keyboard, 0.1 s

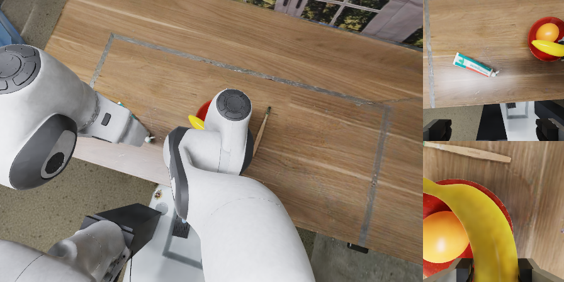R 14 747 149, -11 99 -1, -19 -2 -98, 36. L -228 552 122, 1 100 -3, 94 -2 -34, 78. Camera 865, 0 99 17, 100 0 0

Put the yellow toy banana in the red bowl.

R> f2 x4
